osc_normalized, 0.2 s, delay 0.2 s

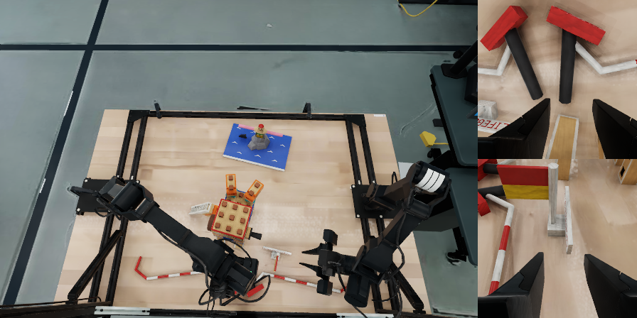R -203 -193 68, 20 81 -56, 98 -21 5, 28. L -236 45 92, 1 -17 -99, 15 97 -17, 32. Camera -307 13 1034, 42 1 -91, 2 -100 0

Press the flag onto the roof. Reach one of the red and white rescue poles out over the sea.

[0.007, 0.004, -0.011, 0.000, 0.000, 0.000, 0.32, -0.003, -0.005, -0.015, 0.005, 0.007, -0.002, 0.21]
